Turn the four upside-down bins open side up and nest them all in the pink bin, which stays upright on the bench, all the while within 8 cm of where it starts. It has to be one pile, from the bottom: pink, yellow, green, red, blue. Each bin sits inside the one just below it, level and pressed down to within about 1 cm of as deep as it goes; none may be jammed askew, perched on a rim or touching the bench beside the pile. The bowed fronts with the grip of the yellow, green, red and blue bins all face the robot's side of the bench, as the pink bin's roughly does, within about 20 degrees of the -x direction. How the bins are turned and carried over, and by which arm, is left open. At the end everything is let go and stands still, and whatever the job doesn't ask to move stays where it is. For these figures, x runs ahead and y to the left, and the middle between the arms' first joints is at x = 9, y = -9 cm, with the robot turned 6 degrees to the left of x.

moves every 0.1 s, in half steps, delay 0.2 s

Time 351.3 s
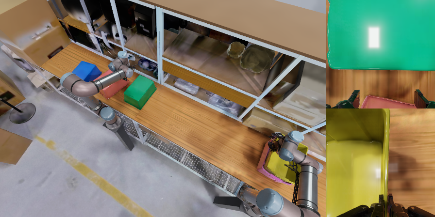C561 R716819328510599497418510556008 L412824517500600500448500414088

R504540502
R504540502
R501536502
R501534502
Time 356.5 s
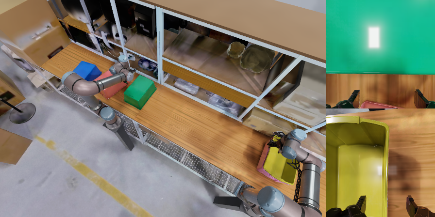C561 R718816329507600495417509556068 L411835516500600500448500415088

L499544498
L509532492
L520522487
L530514481
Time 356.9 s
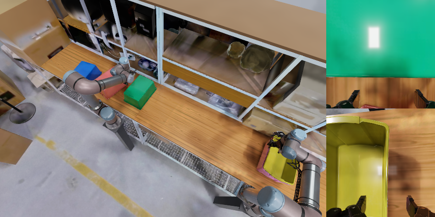C561 R718816329507600495417509556068 L411840516500600500448500415088

L527510483
L530506481501502502500
L533504481501504502500
L537502479500506500500
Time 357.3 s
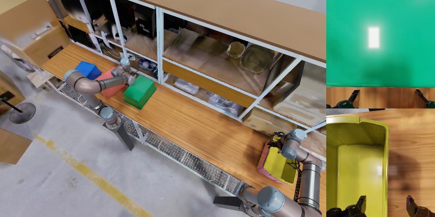C561 R718816329507600495417509556068 L414842514500600500447500415088

L539500480500508500500
L543500478500508500500
L544500477500510500500
L544500477500510500500
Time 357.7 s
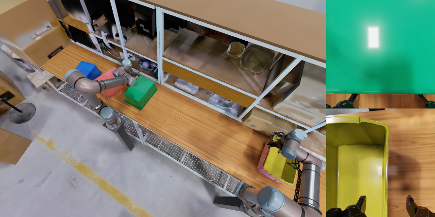C561 R718816329507600495417509556068 L418842512500600500446500416088

L543500478500510500500
L542500476500508500500
L542500476500508500500
L543500475500508500500
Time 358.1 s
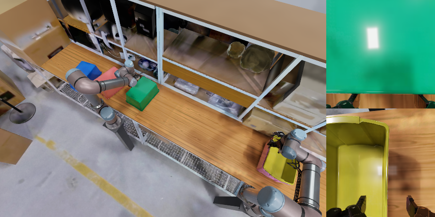C561 R718816329507600495417509556068 L424842509500600500442500418088

L542500473500508500500
L542500473500510500500
L542500473500510500500
L542502473500510500500
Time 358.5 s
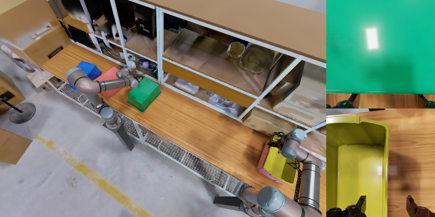C561 R718816329507600495417509556068 L429842506500600500439500421088

L541502474500508500500
L541502474500508500500
L540502473500508500500
L540502473500508500500
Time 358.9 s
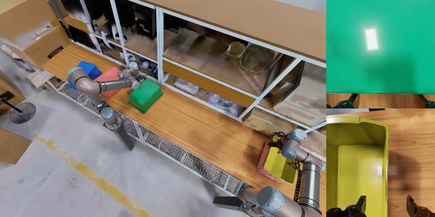C561 R718816329507600495417509556068 L434842503500600500436500423088

L540502470500510500500
L540500470500510500500
L540500470500510500500
L540500470498510501500
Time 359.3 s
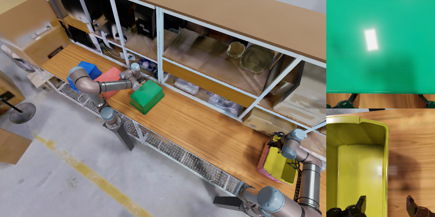C561 R718816329507600495417509556068 L439842500500600500433500425088

L537500472498508501500
L539500471498508501500
L539500471500508500500
L540500470500508500500
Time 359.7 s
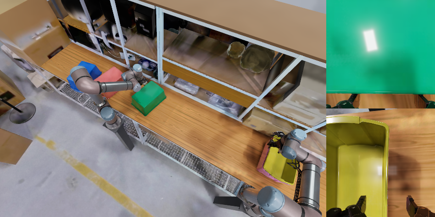C561 R718816329507600495417509556068 L443842497500600500431500428088

L539500468500510500500
L540500470500510500500
L540500470500510500500
L540500470500510500500
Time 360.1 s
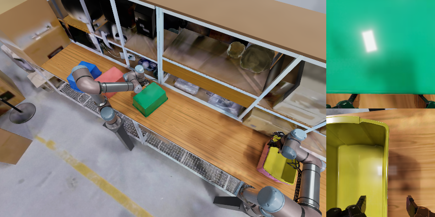C561 R718816329507600495417509556068 L448842492500600500428500431088

L537500469500508500500
L537500469500508500500
L537500469500508500500
L538498467500508500500
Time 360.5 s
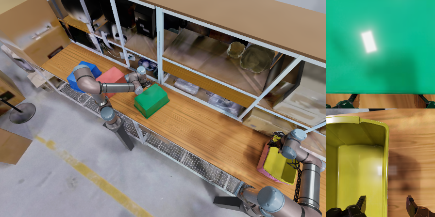C561 R718816329507600495417509556068 L452842489499600500426500433088

L538498467500508500500
L538498467500510500500
L538500467500510500500
L538500467500510500500
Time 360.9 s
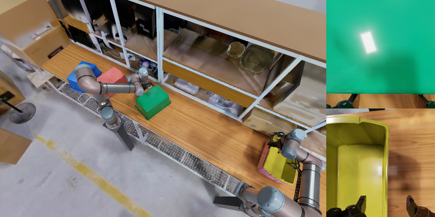C561 R718816329507600495417509556068 L457842485499600500423500436088

L536500468500510500500
L535500466500508500500
L535500466500508500500
L536500463500508500500
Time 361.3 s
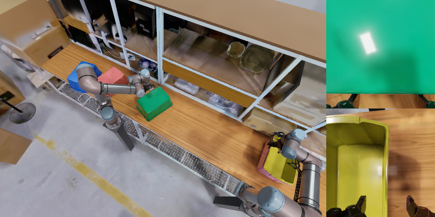C561 R718816329507600495417509556068 L461842481499600500421499439088

L536500463499510498500
L536498463499510498500
L536498463499510498500
L536498463500510500500
